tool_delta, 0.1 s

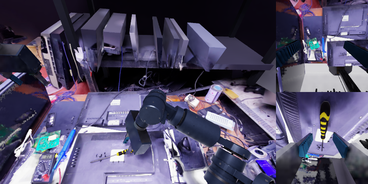R -59 595 268, -39 91 -12, 30 0 -95, 45. L -397 302 380, -3 96 29, 100 4 -3, 91. Base. Camera 719, -1 68 73, 100 1 0

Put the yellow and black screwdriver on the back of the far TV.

R497503511500500499501 L500500500500500500500 B500500500
